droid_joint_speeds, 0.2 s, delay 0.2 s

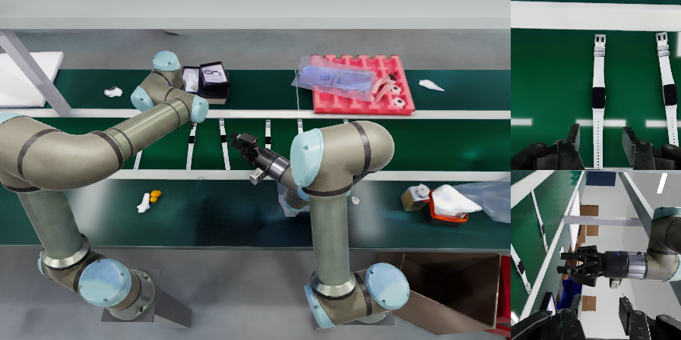R joints 104 -52 130 -257 -52 90, 466 49 229, 61 79 0, 0 0 100, 44. L joints 66 -69 95 -116 -90 157, 600 254 134, 0 0 -100, 0 -100 0, 49. Camera -161 -36 1083, 51 1 -86, 1 -100 -1

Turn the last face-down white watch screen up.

done
